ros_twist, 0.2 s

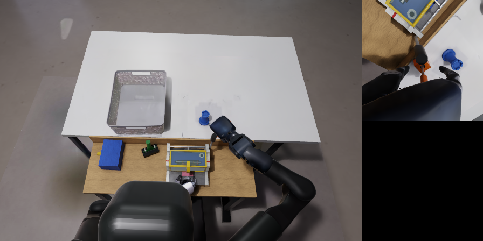R 485 -215 190, 19 3 -98, 74 66 16, 52, tips -18 87 169, -19 155 180, -22 93 113, -40 97 114, -58 100 109. L 340 -92 -13, 94 0 -35, 0 -100 -2, 56, tips -12 100 158, -12 177 163, 3 107 105, 22 112 108, 41 115 108. Camera 29 -47 1141, 48 -1 -88, 2 -100 2

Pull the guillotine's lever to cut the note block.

right_twist: {linear: {x: 0.011, y: 0.003, z: -0.116}, angular: {x: 0.02, y: 0.04, z: 0.00}}
right_gripper: {position: 0.049}
right_thumb: {thumb_x: 0.000, thumb_y: 0.000, thumb_z: 0.000}
right_index: {index_x: 0.000, index_y: 0.000, index_z: 0.000}
right_middle: {middle_x: 0.000, middle_y: 0.000, middle_z: 0.000}
right_ring: {ring_x: 0.000, ring_y: 0.000, ring_z: 0.000}
right_little: {little_x: 0.000, little_y: 0.000, little_z: 0.000}
left_twist: {linear: {x: -0.061, y: 0.101, z: 0.071}, angular: {x: 0.00, y: 0.02, z: 0.00}}
left_gripper: {position: 0.063}
left_thumb: {thumb_x: 0.000, thumb_y: 0.000, thumb_z: 0.000}
left_index: {index_x: 0.000, index_y: 0.000, index_z: 0.000}
left_middle: {middle_x: 0.000, middle_y: 0.000, middle_z: 0.000}
left_ring: {ring_x: 0.000, ring_y: 0.000, ring_z: 0.000}
left_little: {little_x: 0.000, little_y: 0.000, little_z: 0.000}
